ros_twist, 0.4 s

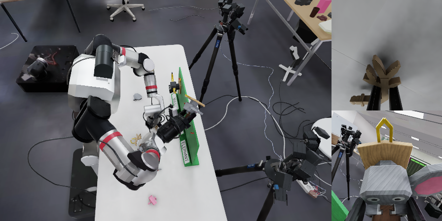R 429 -114 393, 83 54 15, 44 -78 45, 56. L 235 69 27, -7 17 -98, -80 -60 -5, 10. Camera 231 -695 1285, 7 57 -82, 99 -13 0

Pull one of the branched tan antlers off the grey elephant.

right_twist: {linear: {x: 0.000, y: 0.000, z: 0.000}, angular: {x: 0.00, y: 0.00, z: 0.00}}
right_gripper: {position: 0.015}
left_twist: {linear: {x: 0.000, y: 0.002, z: -0.016}, angular: {x: 0.00, y: -0.01, z: 0.01}}
left_gripper: {position: 0.023}
